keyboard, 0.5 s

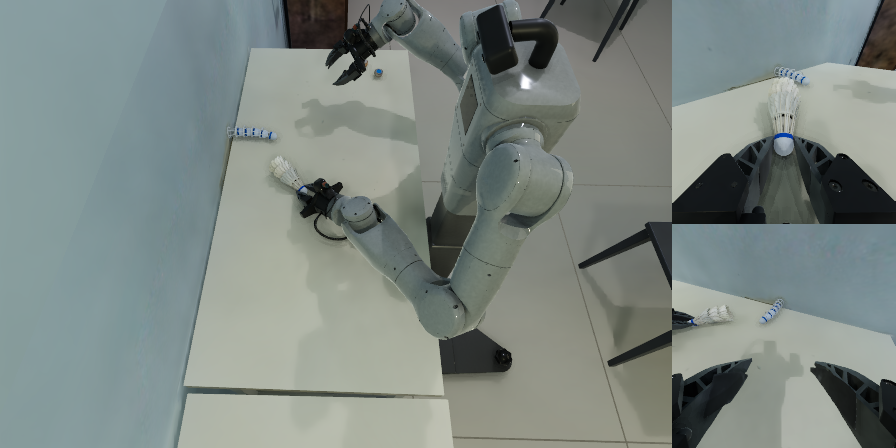R -8 850 1028, -77 59 -26, -33 -2 94, 79. L -96 967 666, -63 42 65, 72 0 69, 22. Camera 982, 0 87 50, 100 0 0

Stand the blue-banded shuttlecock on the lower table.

L> d15 r14 s15 k7 l7 x3
